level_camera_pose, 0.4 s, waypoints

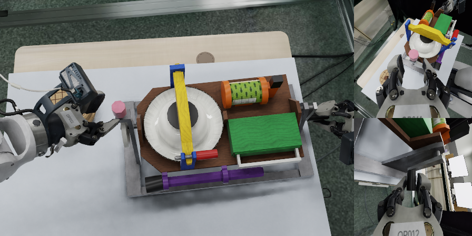R 339 923 379, -88 34 32, -7 -77 63, 24. L -134 745 314, 72 50 49, 56 0 -83, 49. Camera 1014, 0 93 37, 100 0 0
R585731345412534532493423563024 L467686328572550549556500417049

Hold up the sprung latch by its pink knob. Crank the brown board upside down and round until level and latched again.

R585731344412534532493423564000 L464684326572550549557500418050
